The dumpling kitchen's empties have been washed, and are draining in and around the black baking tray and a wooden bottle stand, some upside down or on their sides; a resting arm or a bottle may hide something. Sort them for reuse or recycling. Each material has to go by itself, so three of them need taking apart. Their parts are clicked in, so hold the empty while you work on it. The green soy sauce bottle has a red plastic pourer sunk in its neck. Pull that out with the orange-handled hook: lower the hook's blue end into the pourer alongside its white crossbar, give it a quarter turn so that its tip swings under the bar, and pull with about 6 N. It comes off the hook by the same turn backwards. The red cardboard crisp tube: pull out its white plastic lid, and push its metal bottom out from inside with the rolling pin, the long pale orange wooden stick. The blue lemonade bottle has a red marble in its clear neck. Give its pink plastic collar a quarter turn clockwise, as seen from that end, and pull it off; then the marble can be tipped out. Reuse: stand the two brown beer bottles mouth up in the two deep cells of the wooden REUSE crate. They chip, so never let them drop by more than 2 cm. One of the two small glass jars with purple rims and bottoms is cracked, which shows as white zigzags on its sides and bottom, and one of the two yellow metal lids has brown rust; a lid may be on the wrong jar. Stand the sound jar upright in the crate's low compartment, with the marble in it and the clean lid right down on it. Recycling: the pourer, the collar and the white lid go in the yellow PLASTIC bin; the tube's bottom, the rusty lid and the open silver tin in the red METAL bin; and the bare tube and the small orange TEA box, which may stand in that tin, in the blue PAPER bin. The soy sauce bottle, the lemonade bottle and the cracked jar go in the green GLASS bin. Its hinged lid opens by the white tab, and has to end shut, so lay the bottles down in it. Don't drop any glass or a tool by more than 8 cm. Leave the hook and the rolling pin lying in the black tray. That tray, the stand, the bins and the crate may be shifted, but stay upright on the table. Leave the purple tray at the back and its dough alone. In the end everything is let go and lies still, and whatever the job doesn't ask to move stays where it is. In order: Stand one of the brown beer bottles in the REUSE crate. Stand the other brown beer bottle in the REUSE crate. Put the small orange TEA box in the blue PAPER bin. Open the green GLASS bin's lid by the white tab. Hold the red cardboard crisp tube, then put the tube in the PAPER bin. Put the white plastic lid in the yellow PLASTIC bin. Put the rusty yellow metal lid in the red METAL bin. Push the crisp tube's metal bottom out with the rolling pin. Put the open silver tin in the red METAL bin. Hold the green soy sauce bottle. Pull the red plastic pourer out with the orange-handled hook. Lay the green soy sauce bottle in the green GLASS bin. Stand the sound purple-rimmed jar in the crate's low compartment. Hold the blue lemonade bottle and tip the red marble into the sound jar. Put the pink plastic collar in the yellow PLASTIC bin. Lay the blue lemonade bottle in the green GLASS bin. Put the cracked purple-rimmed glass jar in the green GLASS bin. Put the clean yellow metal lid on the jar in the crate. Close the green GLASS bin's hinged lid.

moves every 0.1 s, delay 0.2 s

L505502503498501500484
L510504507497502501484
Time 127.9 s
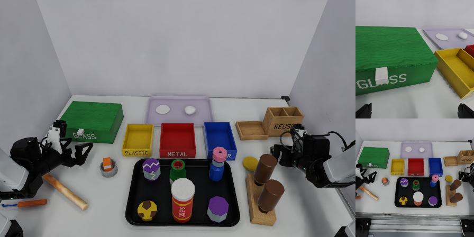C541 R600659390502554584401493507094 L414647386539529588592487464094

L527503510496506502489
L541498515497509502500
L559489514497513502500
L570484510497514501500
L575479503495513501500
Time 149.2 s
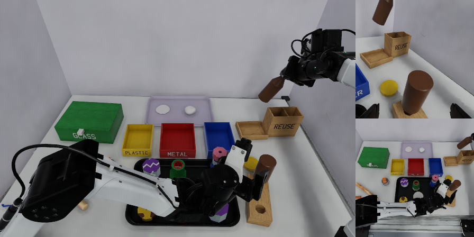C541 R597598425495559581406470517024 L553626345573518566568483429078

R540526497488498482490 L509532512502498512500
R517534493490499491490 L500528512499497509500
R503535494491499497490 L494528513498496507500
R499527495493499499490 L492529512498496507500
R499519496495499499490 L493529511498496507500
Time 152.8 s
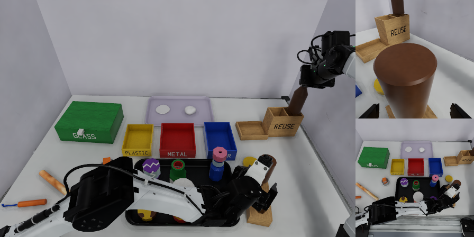C541 R616608426513572569402501517024 L565644350569527567570500429078

R500492499 L508493508
R500493499 L507492505
R500493499 L505491504
R499493499 L505491504
R499493499 L504491504
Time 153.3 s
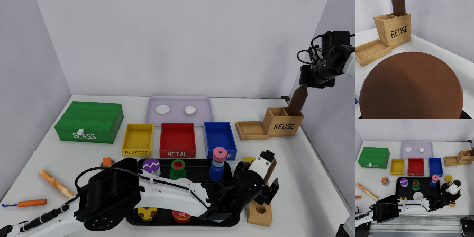C541 R616608426513572569402501517024 L568645355569527568570500429078

R500493499 L504492504
R500493499 L503493504
R500494499 L502496504
R500494499 L500500503500500500460
R500495499 L500502501500500500460
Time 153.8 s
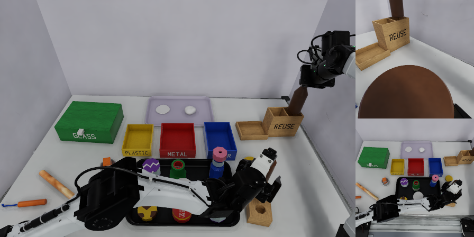C541 R616608426513571569402501517024 L569643355570526567569500428078

R501498500 L500502499500500500460
L500502499500500500460
L500502499500500500460
L500502499500500500460
L500502499
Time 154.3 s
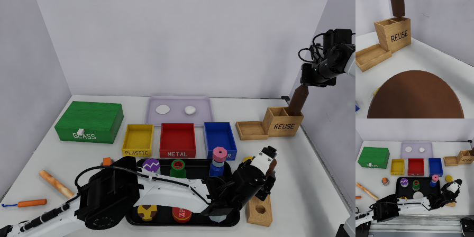C541 R616606426513571570402500517024 L569642356569526567570500428047

L499503499
L499496499500500501490
L498488498
L498474498
L497461498
L498458498
L499454499500500499490
L499454499
L499454499501500496490
L499454499501500494490
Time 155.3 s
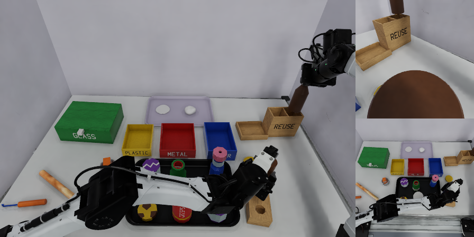C541 R616606426513571570402500517024 L569642356568530567569503428048

L499454499501500494490
L499454499501500494490
L499454499501500494490
L500455499501499493490
L501456500502499492490
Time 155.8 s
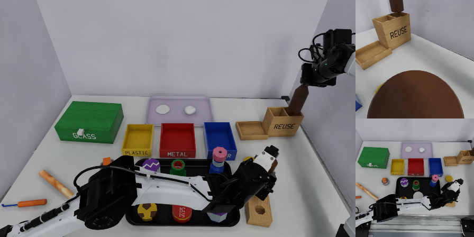C541 R616606426513571570402500517024 L568642356568532566569504428048

L502459500502499491490
L503468500502499491490
L503480500502499493490
L503492500501499495490
L502502501
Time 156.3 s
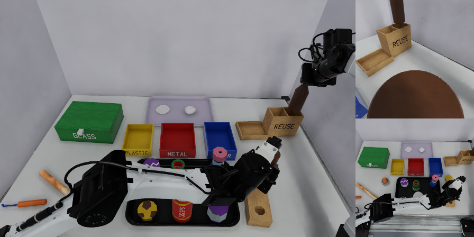C541 R616606426513570570402500517024 L568632356569529567569502428048

L501506501
L501507501
L501508500
L500509500
L500510500
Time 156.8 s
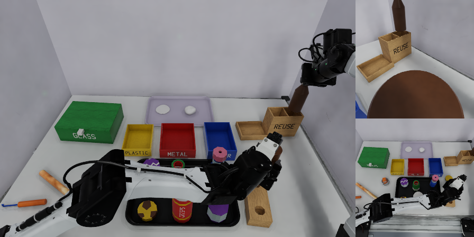C541 R616606426513570570402500517024 L568629356569525568570500428048

L500510500
L500510500
L500510500
L500510500
L500510500
L500510499
L500510499
L500509499
L500507500
L500504500
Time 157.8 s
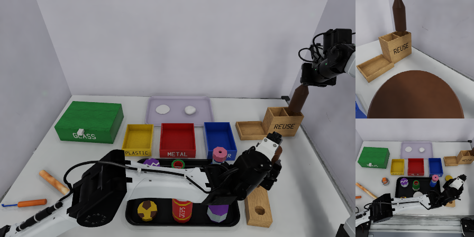C541 R616606426513570570402500517024 L569629356569525568570500429048

L500502500
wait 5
R499500499
R498500498499500502490
R498499498
R499498499
hold
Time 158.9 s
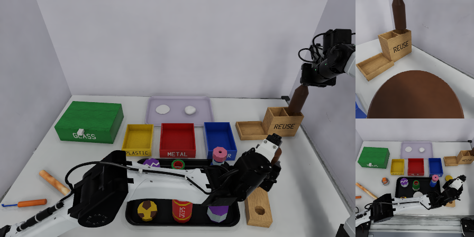C541 R616606426512571570402500517024 L569631356569526568570500429048

hold
R500502499
R500502499
R500509501498500500490
R500516503497500500490
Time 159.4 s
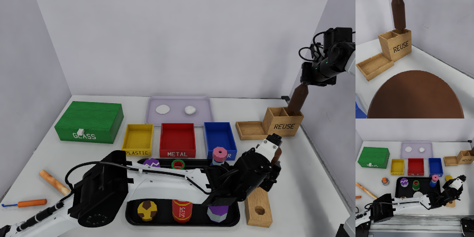C541 R616605426512571569402499517024 L569631356569526568570500429048

R500523504495500500490
R501527505495500500490
R501519503496500500490
R501511501
R500505500
R500502499
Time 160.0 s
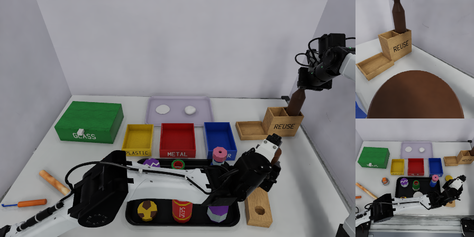C541 R616612427511575566402500518024 L568631356569526568570500429048

R500502499
R500502499
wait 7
R500500503504500500490
R501499507508500499490
R501510508511500499490
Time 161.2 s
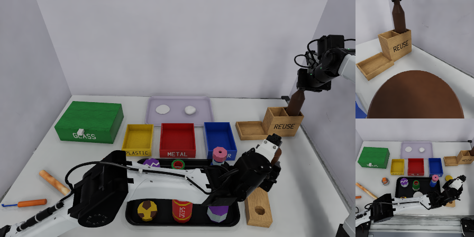C541 R616613427511575565402500517024 L568631356569526568570500429048

R501512509514500499490
R501516506513500499490
R501516504513500499490
R500509502510500499490
R500504500508500499490
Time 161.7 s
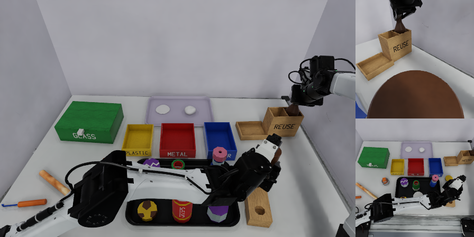C541 R616630426511574566402499517024 L568631356569526568570500429048

R500495501506500499490
R500500499502500500490
hold
hold
hold
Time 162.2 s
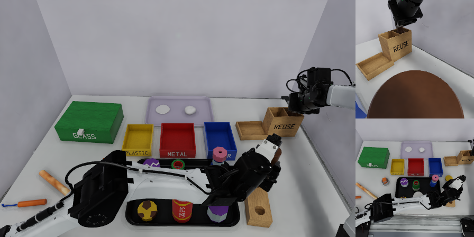C541 R616636426512571569401499517024 L568631356569526568570500429048

hold
hold
hold
hold
R500499498
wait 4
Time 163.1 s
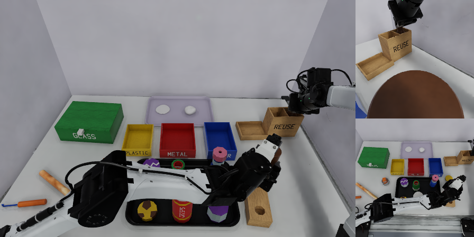C541 R616636426512571570401499517024 L568631356569526568570500429048

hold
R499499499500500500530 L499491500
R499499499500500500530 L498482500499500499490
R500499499500500500528 L495469494495499494490
L493456489492497488490
R500501499 L483436487486493479490
R499502499 L472414486482489471490
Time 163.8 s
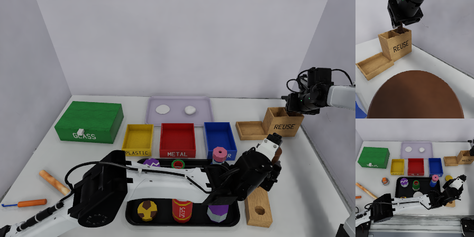C541 R616635426511571570401499517052 L568630356569527567570499429048

R498500491497500500500 L454408493477482466490
R498497484495500500500 L439413502473475464490
R493488473495501503500 L427445522471468466490
R488480465495502506500 L422479536469463470490
R473474461496505521500 L428519552471462473490
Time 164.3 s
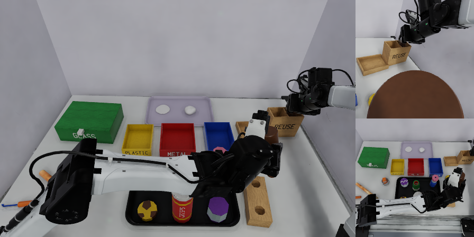C541 R615634424511571569401499517053 L560606351567521571572460444048

R458471462496508535500 L433545565473461474490
R439470467498509547500 L447550575478465468490
R426472470499509555500 L458542578482469460490
R416470472501507557500 L475529574489478453490
R411465475504505557500 L487525569494486450490
